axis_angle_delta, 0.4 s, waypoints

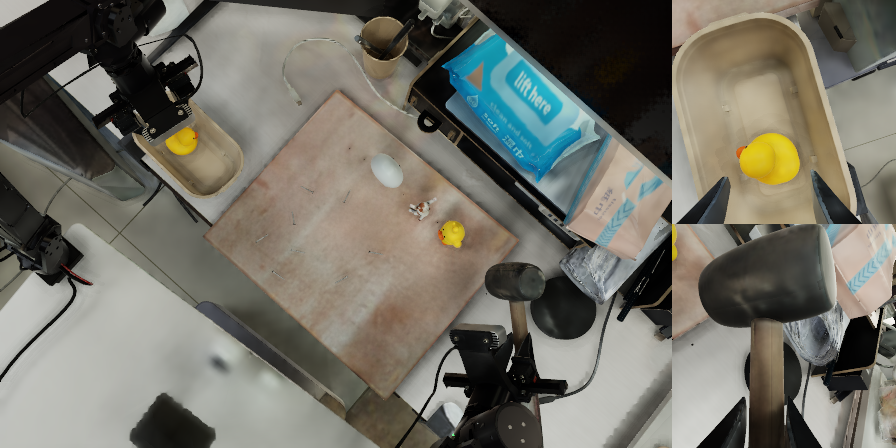R 342 -321 127, 85 8 -52, 46 -59 66, 20. L 271 281 80, -12 -44 -89, -96 27 0, 51. Camera 180 -122 1022, 14 11 -98, 64 -77 0

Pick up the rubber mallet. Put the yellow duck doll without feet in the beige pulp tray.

right position: 1.5 -1.0 0.8; rotation: -0.53 -0.20 0.82 17.5; gripper: 0.0
left position: -0.1 -0.1 0.5; rotation: -0.72 0.52 0.45 0.3; gripper: 5.3
